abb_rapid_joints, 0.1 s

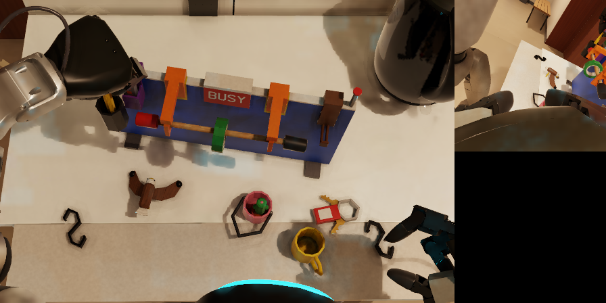R joints -31 -98 89 -5 28 -58 -37, 199 -170 187, -6 94 -32, 87 21 44, 33, tips -30 63 127, -28 104 123, -56 44 54. L joints -58 65 -32 28 34 -48 -18, 366 206 230, 25 15 -96, 49 -87 -1, 8, tips 6 79 128, 1 93 131, 43 41 59. Camera 16 30 871, 40 2 -92, 10 -100 2
T_ROB_R: MoveAbsJ [-30.6,-98.3,89.2,-5.0,28.4,-58.2,-37.3], vmax, fine, tool0;
T_ROB_R: g_MoveTo 33.0;
T_ROB_R: Set_thumb [-30.3,63.0,126.9];
T_ROB_R: Set_index [-28.1,104.1,122.8];
T_ROB_R: Set_middle [-56.1,44.3,53.9];
T_ROB_L: MoveAbsJ [-57.8,65.5,-32.3,27.8,33.6,-47.8,-17.6], vmax, fine, tool0;
T_ROB_L: g_MoveTo 8.5;
T_ROB_L: Set_thumb [5.6,79.3,127.6];
T_ROB_L: Set_index [1.4,93.4,131.0];
T_ROB_L: Set_middle [43.0,40.9,58.8];

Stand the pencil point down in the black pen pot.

T_ROB_R: g_MoveTo 29.7;
T_ROB_R: Set_thumb [-30.4,62.6,127.0];
T_ROB_R: Set_index [-28.2,104.5,122.9];
T_ROB_L: MoveAbsJ [-57.6,65.5,-32.3,27.8,33.6,-47.8,-17.5], vmax, fine, tool0;
T_ROB_L: g_MoveTo 25.1;
T_ROB_L: Set_thumb [5.6,79.4,127.5];
T_ROB_L: Set_index [1.4,93.6,131.1];
T_ROB_L: Set_middle [43.0,41.0,58.7];
